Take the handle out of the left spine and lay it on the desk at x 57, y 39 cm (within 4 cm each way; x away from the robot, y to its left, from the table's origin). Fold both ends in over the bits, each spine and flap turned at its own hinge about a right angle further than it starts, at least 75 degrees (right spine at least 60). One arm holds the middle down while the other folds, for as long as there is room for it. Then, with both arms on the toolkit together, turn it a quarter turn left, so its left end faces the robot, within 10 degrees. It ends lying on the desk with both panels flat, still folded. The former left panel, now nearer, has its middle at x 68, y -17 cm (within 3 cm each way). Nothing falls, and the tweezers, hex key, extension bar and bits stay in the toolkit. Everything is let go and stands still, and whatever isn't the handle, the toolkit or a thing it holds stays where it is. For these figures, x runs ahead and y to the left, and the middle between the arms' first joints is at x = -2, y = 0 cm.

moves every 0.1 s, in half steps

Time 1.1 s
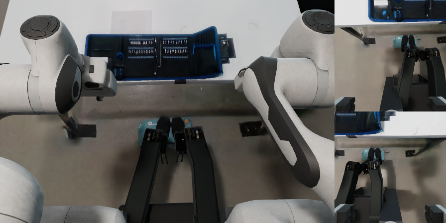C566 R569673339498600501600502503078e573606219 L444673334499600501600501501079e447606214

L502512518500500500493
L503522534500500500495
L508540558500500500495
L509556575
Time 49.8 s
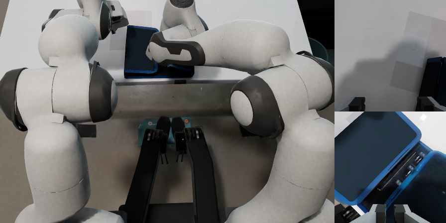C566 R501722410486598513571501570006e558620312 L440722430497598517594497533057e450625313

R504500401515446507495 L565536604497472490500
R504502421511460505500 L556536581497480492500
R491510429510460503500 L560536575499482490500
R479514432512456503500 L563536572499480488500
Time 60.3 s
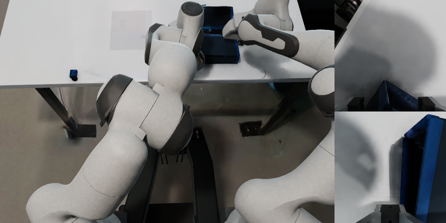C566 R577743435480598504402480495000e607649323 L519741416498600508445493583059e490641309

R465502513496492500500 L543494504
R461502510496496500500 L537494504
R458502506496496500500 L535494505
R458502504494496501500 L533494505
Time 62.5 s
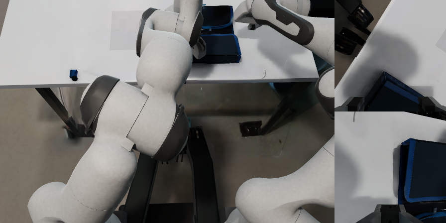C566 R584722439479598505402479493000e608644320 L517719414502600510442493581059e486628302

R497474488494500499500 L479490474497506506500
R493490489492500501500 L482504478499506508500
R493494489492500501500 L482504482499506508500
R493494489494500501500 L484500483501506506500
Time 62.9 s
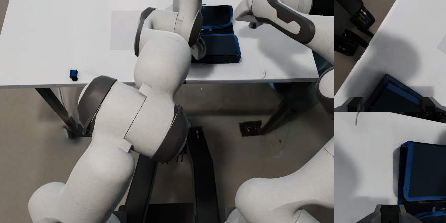C566 R584721438480598504402480493000e608643320 L517719413502600508442494581059e486627301

R493492491 L483498486501506506500
R493492491 L483496488501506506500
R493492491 L483496488501506506500
R493492491 L485496487501506506500
R493492491 L485496487501506506500
R495492490 L485496487501506506500
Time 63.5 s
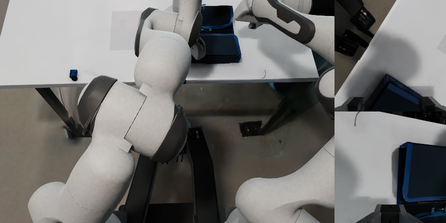C566 R584721438479598503402479493000e608643320 L517719413502600508442494581059e486627301

R495492492 L485496487501506506500
R498492496 L485496487501506506500
R498492496 L487496487501504506500
R500492496 L489494489
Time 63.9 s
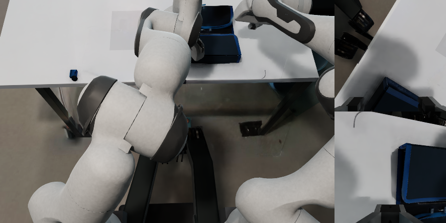C566 R583721438478598503403479493000e608643320 L516719412499600508444493582059e486626300

R500492496 L493494493
R500492496 L495494494
R500492496 L496496496
R500492496 L496496498
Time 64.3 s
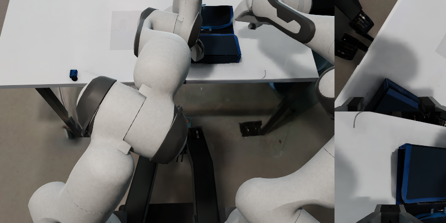C566 R583721437478598503403479493000e608643320 L515719412499600508444493582059e486626300

R500492498 L498496498
R500494498 L498496498
L498496498
L498496498
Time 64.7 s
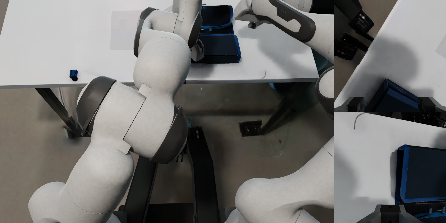C566 R583720437479598502402479493000e607642320 L515719412499600508444493582059e486626300

R502504500 L498496498
R502504500 L498496498
R502504500
hold
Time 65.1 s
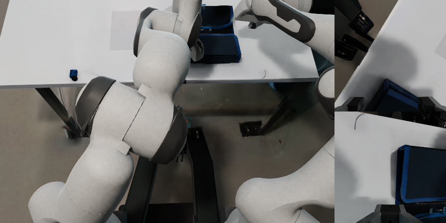C566 R583720437479598502402479493000e607642320 L515718411499600508444492583059e485625299

hold
hold
hold
hold
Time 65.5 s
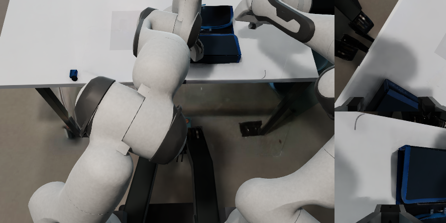C566 R583720437479598502402479493000e607642320 L515718411499600508444492583059e485625299

hold
hold
hold
hold
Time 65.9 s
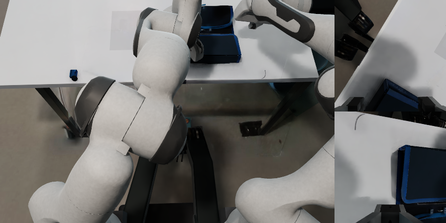C566 R583720437479598502402480493000e607642320 L515718411499600509444492583059e485625299

hold
hold
hold
hold
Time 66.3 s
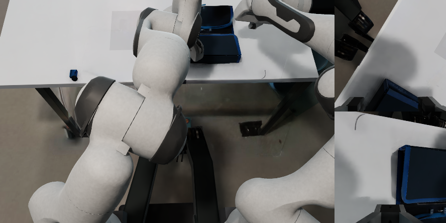C566 R583720437479598502402480493000e607642320 L515718411499600509444492583059e485625299

hold
hold
hold
hold
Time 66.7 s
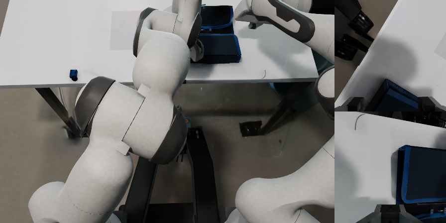C566 R583720437479598502402480493000e607642320 L515718411499600509444492583059e485625299

done
